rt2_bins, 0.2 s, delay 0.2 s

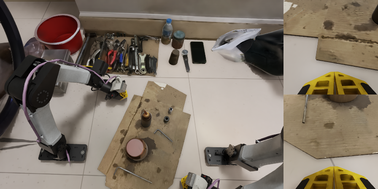R -98 -154 36, 35 74 -58, 91 -42 1, 0. L 276 107 31, -14 -80 -58, -99 16 2, 0. Camera -80 2 736, 46 3 -89, 2 -100 -2

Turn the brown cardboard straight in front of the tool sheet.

0 130 130 121 127 128 128 255 124 124 121 128 127 128 255
